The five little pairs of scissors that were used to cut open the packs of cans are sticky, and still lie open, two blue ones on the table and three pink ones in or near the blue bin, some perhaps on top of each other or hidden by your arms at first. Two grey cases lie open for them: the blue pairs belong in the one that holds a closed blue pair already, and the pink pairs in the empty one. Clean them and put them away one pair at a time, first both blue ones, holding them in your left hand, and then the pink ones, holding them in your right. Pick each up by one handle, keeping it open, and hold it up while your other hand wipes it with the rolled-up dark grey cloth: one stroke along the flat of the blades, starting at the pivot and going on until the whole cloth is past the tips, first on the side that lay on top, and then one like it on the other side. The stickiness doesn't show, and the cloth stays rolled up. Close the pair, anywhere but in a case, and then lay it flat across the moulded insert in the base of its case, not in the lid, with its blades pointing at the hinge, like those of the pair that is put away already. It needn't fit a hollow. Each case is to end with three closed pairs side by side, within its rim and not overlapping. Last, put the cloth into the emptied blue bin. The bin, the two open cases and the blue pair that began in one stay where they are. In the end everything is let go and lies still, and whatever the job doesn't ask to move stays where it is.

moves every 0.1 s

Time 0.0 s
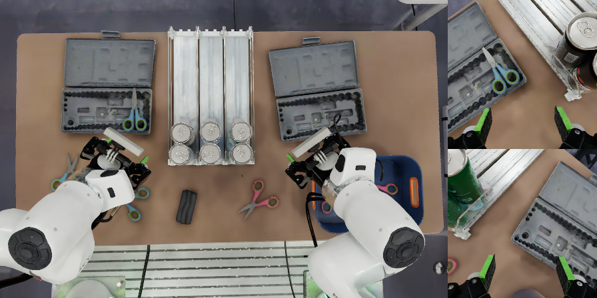C587 R557687264480584551577482561085e607579140 L451690262517586548583513446084e403580139

R495500493499502500478 L493501498499502502464
R490499486499504501478 L487502495498504503464
R478497469498509501480 L470503489495508506466
R471496457498513502490 L458504484492512509476
R463497451498515502500 L448504481490514510486
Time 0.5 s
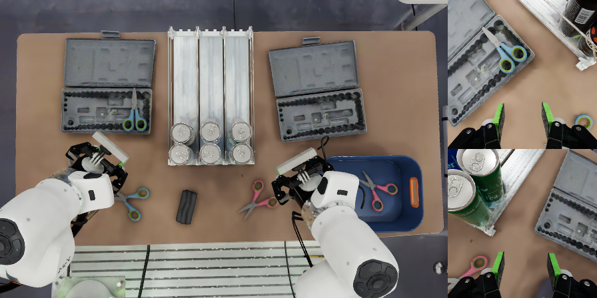C587 R546687250485585550586487549063e603580129 L437692257513592537573516434050e398581135

R462497453498516502500 L448504481490515510500
R459502458497516502500 L447506480490515510500
R455503462498516502500 L446506481490516509500
R451508469499517502500 L446505481489516508500
R449510474499517502500 L446505482489516507500
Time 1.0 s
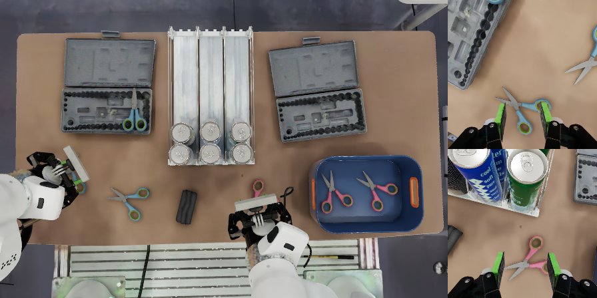C587 R523689228496586550598493521063e594585115 L409696245505599514547510412048e392582128

R445513477499517502500 L449505483489516507500
R444514478499517502500 L453505484490514506500
R443514479500517502500 L468503490493510504500
R443514478501517502500 L480502495496506502500
R445514479501516502500 L492501498498503501500
